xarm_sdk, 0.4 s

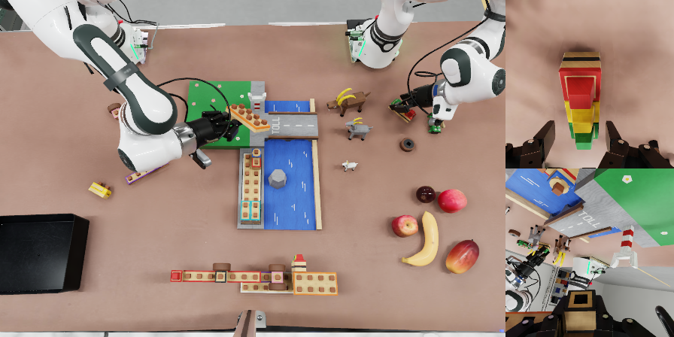R 403 -25 229, -55 72 -42, -70 -68 -23, 32. L 234 574 33, -37 -33 -87, 67 -74 0, 60. Camera 855 34 1047, -33 -1 -94, 0 100 -2
right.set_servo_cartesian([402.7, -24.9, 228.6, -151.0, 61.0, -20.1])
right.set_gripper_position(303)
left.set_servo_cartesian([234.5, 573.8, 32.9, 180.0, 29.8, 42.3])
left.set_gripper_position(570)

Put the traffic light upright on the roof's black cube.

right.set_servo_cartesian([402.7, -24.7, 228.5, -151.0, 61.1, -20.0])
right.set_gripper_position(3)
left.set_servo_cartesian([237.6, 570.8, 30.2, 179.8, 30.1, 42.9])
left.set_gripper_position(563)
